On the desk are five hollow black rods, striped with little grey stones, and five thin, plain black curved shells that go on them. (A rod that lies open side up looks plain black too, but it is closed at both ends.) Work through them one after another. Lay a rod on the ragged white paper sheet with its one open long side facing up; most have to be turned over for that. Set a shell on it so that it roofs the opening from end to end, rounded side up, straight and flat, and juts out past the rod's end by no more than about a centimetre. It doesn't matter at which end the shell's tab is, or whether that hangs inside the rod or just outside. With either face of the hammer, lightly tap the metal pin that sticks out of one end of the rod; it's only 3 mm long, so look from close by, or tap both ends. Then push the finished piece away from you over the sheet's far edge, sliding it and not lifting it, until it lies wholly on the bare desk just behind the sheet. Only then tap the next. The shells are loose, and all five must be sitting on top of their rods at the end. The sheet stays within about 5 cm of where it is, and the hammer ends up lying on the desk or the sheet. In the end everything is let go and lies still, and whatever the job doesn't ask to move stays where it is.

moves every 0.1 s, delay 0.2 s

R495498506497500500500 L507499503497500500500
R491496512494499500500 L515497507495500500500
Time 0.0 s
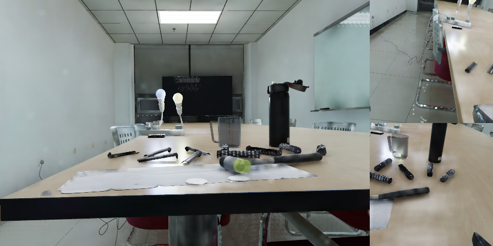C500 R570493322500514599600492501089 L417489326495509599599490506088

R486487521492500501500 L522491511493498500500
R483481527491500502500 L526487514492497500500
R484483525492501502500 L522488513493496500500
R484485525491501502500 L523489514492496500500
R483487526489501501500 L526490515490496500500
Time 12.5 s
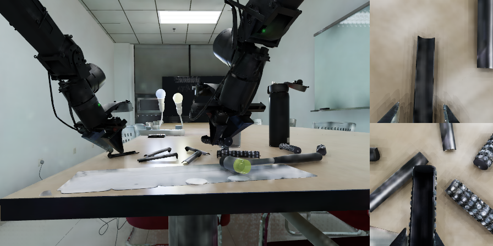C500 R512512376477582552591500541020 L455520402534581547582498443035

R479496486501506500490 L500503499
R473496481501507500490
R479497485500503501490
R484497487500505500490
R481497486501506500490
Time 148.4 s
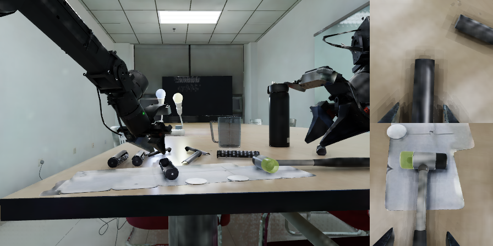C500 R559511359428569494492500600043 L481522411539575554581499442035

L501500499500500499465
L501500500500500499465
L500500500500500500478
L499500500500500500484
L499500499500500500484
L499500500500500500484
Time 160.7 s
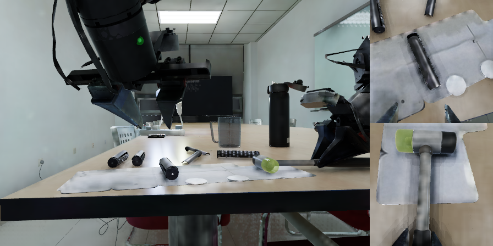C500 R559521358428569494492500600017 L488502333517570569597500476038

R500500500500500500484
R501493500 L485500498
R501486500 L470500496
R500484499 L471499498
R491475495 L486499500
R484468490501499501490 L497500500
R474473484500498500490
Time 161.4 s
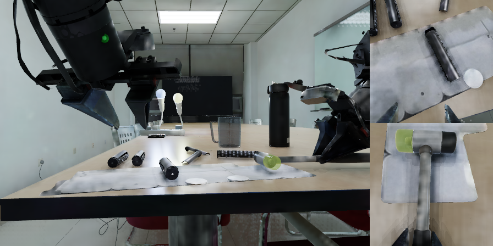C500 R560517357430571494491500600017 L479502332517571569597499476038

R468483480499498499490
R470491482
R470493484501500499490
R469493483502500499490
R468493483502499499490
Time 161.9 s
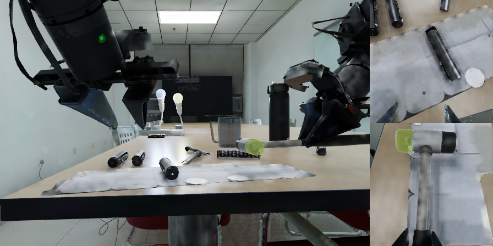C500 R548510349432573490487501599017 L479502332518571569597499476038

R468493484501499499490
R468494483501499499490
R468494483501499499490
R469495484501499499490
R472497486
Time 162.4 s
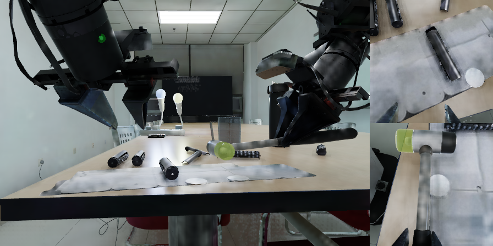C500 R534509339437577488483501599017 L479502332518571569597499476038

R475497488501500500490
R481496493
R485500496501500500490
R488503497
R490504498
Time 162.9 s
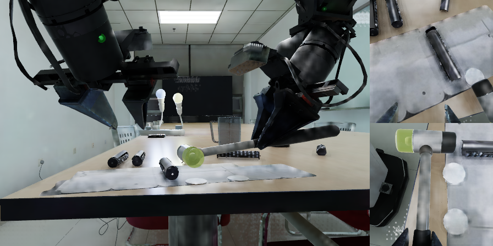C500 R524509332440579487481502598017 L479502332518571569597499476038

R491502499
R492501500
R493501501
R495503502
R496504503
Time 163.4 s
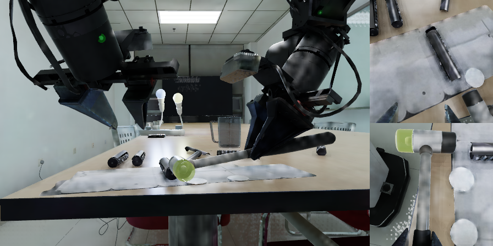C500 R521512330441580487481502598017 L479502332518571569597499476038

R496502503
R496500503
R496498502
R496498502
R496498502
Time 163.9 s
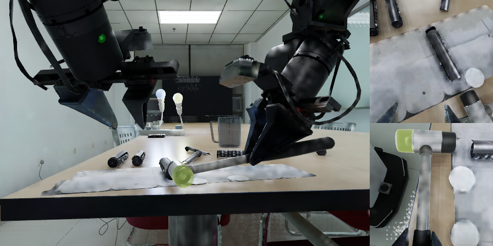C500 R521514330441580488481501598017 L479502332518571569597499476038

R496498502
R496498502
R496498502
R497498501
R497498501
R497498501
R498498500
R498498500
R498498500
R496501504
R494504508
R494503515
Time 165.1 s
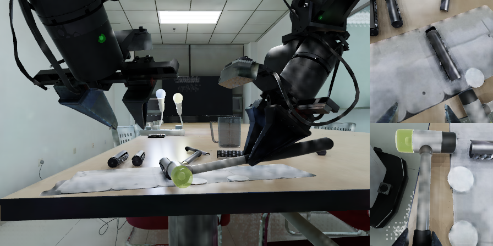C500 R520514331441580488481501598017 L479502332518571569597499476038

R495499518
R496498517
R498498509
R499498503
R499498500
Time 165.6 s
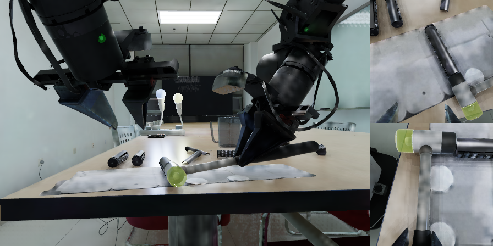C500 R519516338441580488482501598017 L479502332518571569597499476038

R500497496
R500496493
R501495491
R500493492
R500494492
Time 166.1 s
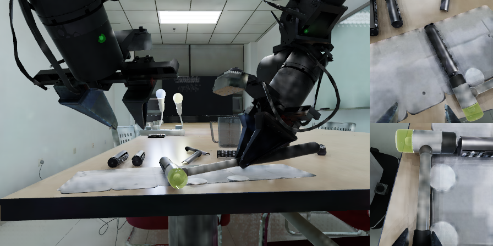C500 R519515336441580488482502598017 L479502332518571569597499476038

R500495492
R499495494
R498495497
R498496499
R498497500
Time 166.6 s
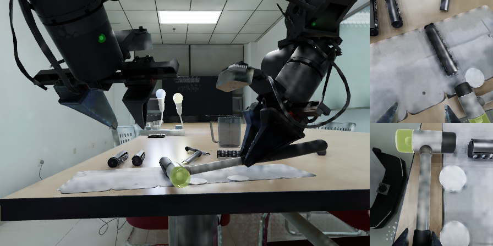C500 R520514333441580487481502598017 L479502332518571569597499476038

R498497500
R498497500
R498497500
R499497500
R499497500
R499497500
R499498500
R499498500
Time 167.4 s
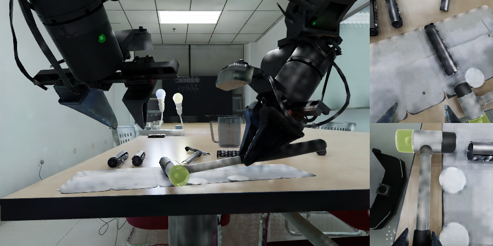C500 R519514333440579488481501598017 L479502332518571569597499476038

R499498500
R499498500
R499498500
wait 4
R502493501
R504486502
R516483509500501501490 L503502500499497500493
R527485515500502502490 L505504500499495500493
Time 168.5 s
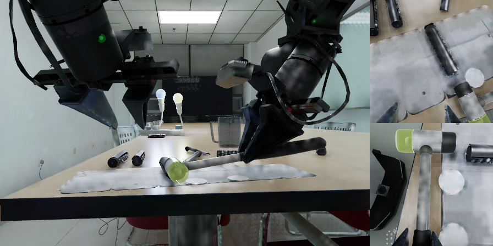C500 R520512334440579488482501598017 L479502332518571569597499476038

R522492510 L503504500500496500500
R523500510499500501490 L505505500500493500489
R526504513498500502490 L510507501500490500489
R534504518498501503490 L512509500500488501494
R536504519499501503490 L511510500501486501488
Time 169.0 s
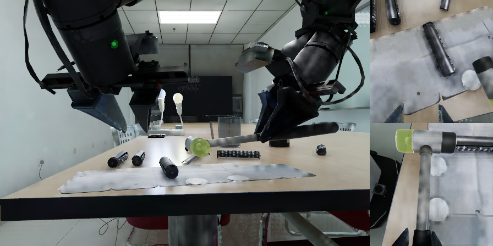C500 R530507341436576490484500599017 L483504332513571569598499483022

R533503516498501504490 L512510500501485501489
R531503515498500504490 L512511500500485500494
R532503515498501504490 L511511500500485500500
R532504515498501504490 L510511501501486501500
R531504514498501503490 L509510501501487501500
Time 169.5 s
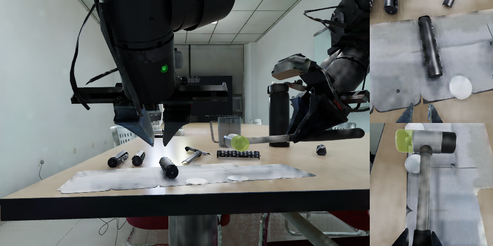C500 R546508350433574493489499599017 L490509331501571570600499501011

R518502506498500502490 L503505501501491501500
R513506503497500502490 L499504505501493501500
R512510503497499503490 L500505510501493502500
R514512504497500502490 L500506510501494502500
R510512500 L496504508501496502500
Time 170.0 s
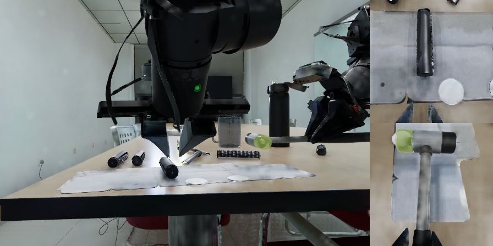C500 R556511357429571494490498599017 L495513333491571570599498515011

R504512498 L495502507501498502500
R500513497 L496501507
R500513497 L497500506
R500511497 L498500505
R500510496 L498500503
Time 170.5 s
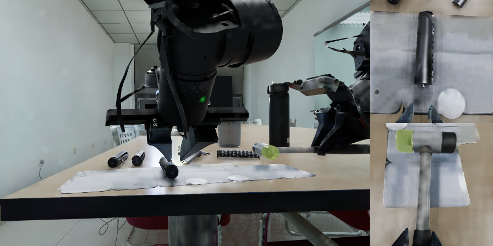C500 R560515358429570495491499600017 L494514336488571569598498519011

R500510496 L498500502
R500511496 L498500501
R500508497 L498500501
R500505497 L498500501
R500503496 L498500501
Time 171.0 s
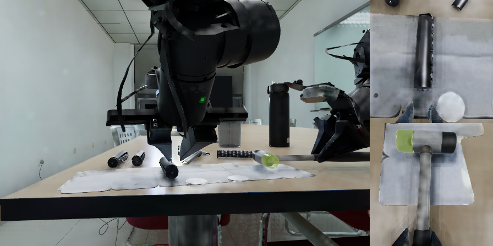C500 R560519358429570495491499600017 L494514336488571569598498519011

R500503496 L498500501
R500503496 L498499501
R500502496
R500502496
R500502496
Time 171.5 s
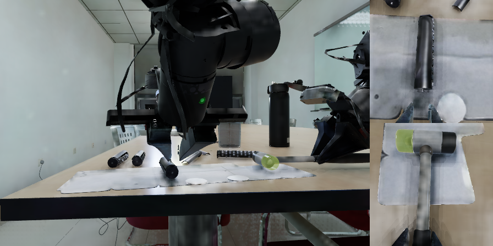C500 R560519358429570495491499600017 L494514336488571570598499519011

R500502496
R500502496
R501502497
R501501498
hold
hold
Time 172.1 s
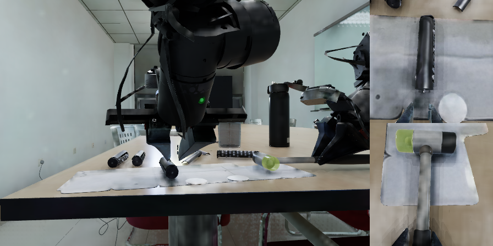C500 R559519357429570494491500600017 L494514336487570570598499519011

hold
R501501500500500500524
R501501500500500500524
R501501500500500500519
R502502500
R502502500
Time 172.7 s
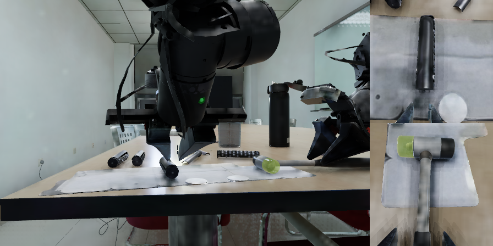C500 R559519357428569494491500600039 L494514336487570570598499519011

R502503500
R502503500
R502495500 L500505500
R502488500 L501510501
R501478505500502497500 L501515503
R499471509501503497500 L501518505
R495477519500508495500 L500513508
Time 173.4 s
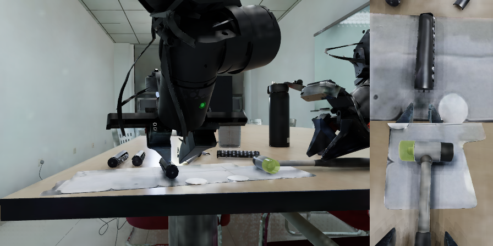C500 R559515358427569494492500600040 L494517337487570570598500519011

R492485527499512493500 L500508509
R491494535499515492500 L499503512
R492499539499517490500 L499503514
R497503528499513492500 L501502510
R497505527499513492500 L501502511
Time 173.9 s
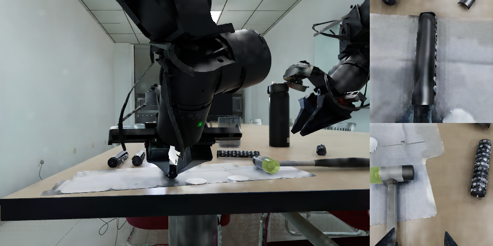C500 R554506370433574506509500600040 L492520342486570570598500520011

R496504532499514492500 L500502515
R497503532500513492500 L500501519
R497503524500510493500 L499501520
R502504514500507495500 L500501519
R504503509501504496500 L500502519
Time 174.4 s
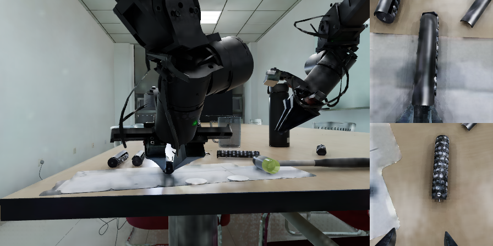C500 R551507381440579514525502597040 L491520350485570570598500520011

R505503506502502497500 L500502519
R505503506502501497500 L499501519
R504503505502501497500 L500501519
R505503505502501497500 L500501520
R504503505501501497500 L500501519
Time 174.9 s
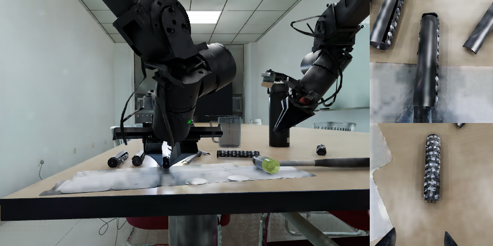C500 R551507382441579515527502596040 L489520359485570570598500520011

R504502505502501497500 L501501517
R505502504502501497500 L502501512
R505503504501501497500 L503501510
R504501505502501497500 L503501509
R504501505502501497500 L503501508
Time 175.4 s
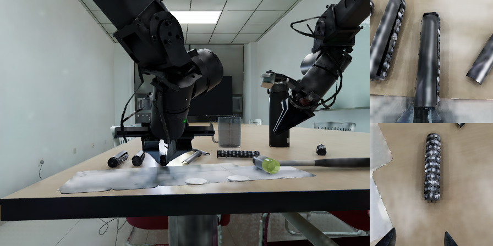C500 R551507382441579515527502596040 L487520366485570569598501521011

R504502505502501497500 L502501508
R504502505502501497500 L503500506
R504502504502501497500 L503501507
R504502504502501497500 L503501507
R504502505502501497500 L504501505
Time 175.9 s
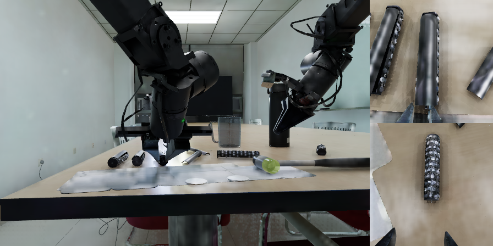C500 R551507382441579515527502596040 L486520370485570569598501520011

R505501505502501497500 L504500503
R505500505502501497500 L504500501
R504500505502501497500 L504501501
R504501505502501497500 L504501500
R504502504502501497500 L504501500
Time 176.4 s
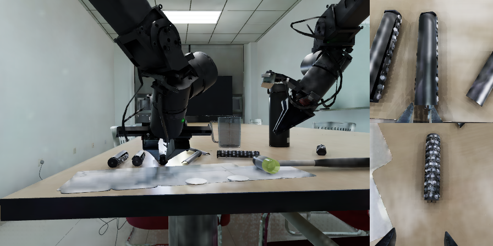C500 R551507382441579515527502596040 L486521371485571569598501520011

R505502504502501497500 L504501500
R505501505502501497500 L504501500
R504500505502501497500 L504501500
R504501505502501497500 L503501500
R504501504502501497500
R504501504502501497500
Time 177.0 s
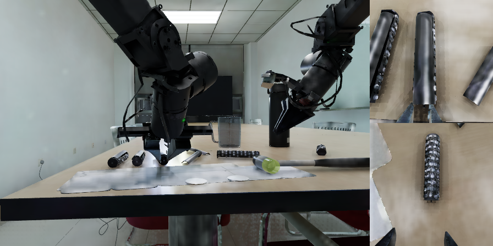C500 R551507382441579515527502596040 L487521371487571569598499519011

R504501505502501497500
R504501505502501497500
R505501505502501497500
R500504506502501497500 L501498496
R495506508502501497500 L502496493
R485512512502501496500 L501484490501500499500
R477517515501500496500 L502472488502500497500
R475520516501500496500 L499469491502500491500
